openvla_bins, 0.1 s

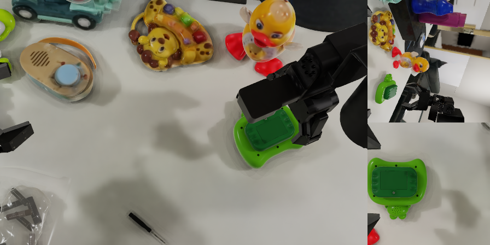R 168 -12 890, -16 36 92, -43 -87 26, 84. L -230 -42 800, 90 -34 26, 43 78 -46, 107. Camera 954, 0 -29 -96

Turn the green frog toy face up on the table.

121 134 138 128 126 128 188 128 128 128 128 128 128 255
